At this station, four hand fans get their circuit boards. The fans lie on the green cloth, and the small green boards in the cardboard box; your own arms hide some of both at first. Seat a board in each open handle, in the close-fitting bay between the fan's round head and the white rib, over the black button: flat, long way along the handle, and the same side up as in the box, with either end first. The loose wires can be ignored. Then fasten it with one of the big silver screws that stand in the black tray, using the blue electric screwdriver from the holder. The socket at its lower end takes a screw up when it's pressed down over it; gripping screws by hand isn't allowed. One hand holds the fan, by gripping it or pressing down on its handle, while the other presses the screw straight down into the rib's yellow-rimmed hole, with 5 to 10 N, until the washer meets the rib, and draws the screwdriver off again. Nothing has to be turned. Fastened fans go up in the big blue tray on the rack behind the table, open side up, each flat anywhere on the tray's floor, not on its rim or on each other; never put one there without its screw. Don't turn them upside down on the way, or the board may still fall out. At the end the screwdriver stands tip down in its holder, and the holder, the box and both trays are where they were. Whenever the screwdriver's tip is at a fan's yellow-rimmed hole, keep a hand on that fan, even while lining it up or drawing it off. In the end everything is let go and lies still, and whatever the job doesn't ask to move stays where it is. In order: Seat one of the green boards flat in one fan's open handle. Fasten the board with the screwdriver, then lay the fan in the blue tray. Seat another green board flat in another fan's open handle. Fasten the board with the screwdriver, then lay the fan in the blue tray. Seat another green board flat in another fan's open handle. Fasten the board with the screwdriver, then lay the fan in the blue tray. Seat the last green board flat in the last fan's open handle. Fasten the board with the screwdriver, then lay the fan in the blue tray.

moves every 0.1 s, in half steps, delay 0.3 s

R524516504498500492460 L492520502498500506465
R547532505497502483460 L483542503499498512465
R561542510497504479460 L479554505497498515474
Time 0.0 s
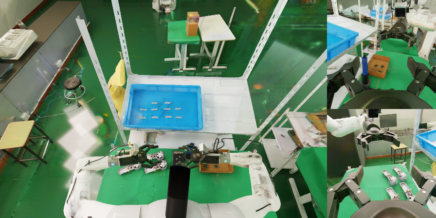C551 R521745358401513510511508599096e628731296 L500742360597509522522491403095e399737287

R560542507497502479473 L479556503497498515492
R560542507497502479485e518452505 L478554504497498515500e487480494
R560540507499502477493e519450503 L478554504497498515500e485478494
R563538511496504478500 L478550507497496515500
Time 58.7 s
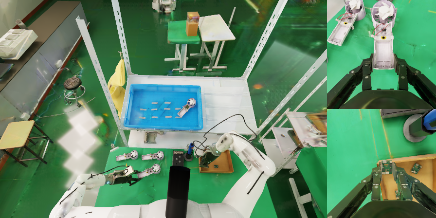C551 R572812369478598500516504599022e618701325 L463824354568567531542500409041e392726277

R431500480497486501490 L555498497503512499490
R430500482497486501490 L554500495501512498490
R429500483499486502490 L555500494500512500490
R428500485499486502490 L557500495500512500490
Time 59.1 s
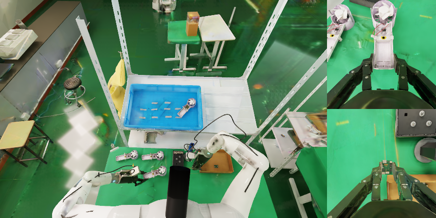C551 R558812364478597495507506600022e612702330 L473824352570567526535500406041e393728281

R429502488500486500490 L553510497502512501490
R426502488500486500490 L548520496502510501490
R426500491501486503490 L535534495501508498490
R426500491501488503490 L521542497
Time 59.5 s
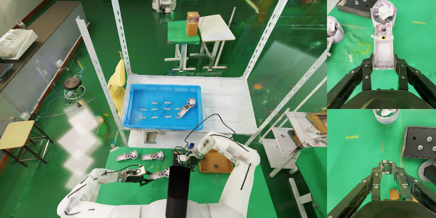C551 R544813360478597492497508600022e604703336 L484824351572567520528500404041e396731285

R427502489502490501490e448494523 L509530497
R426502488502488501490e448494520 L509508497
R427500489503488502490 L506500499
R427500489505490503490
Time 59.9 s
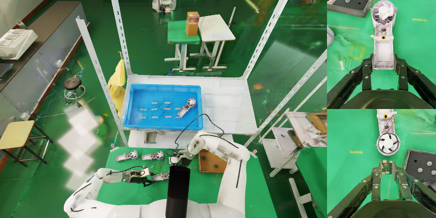C551 R530813358478597490489508599022e594703341 L489831351572567518524500403041e399736288

R456500494503492502490
R463510494503492502490
R463518494504494501490
R456518490503494502490
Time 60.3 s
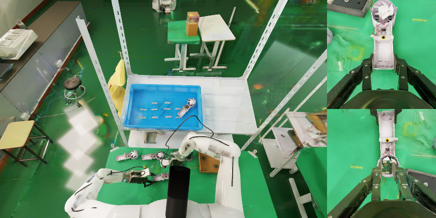C551 R516814356477597490482505598022e585703344 L489831351573566518524500403041e400737288

R475508495
R489514498
R493520500503500499490
R492522497
